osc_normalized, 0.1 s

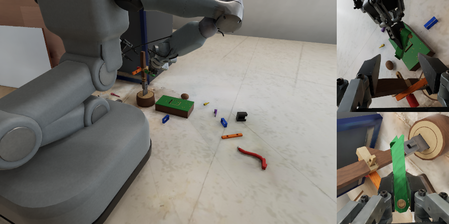R 349 -65 270, 47 59 -65, -56 -38 -74, 15. L 332 19 363, 9 -80 -60, -62 42 -66, 49. Camera -670 -640 755, 76 33 -56, 40 -92 0

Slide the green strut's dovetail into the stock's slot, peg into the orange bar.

[0.050, 0.024, -0.001, 0.053, 0.036, -0.067, 1.00, 0.052, 0.073, -0.042, -0.025, -0.001, 0.101, 0.04]
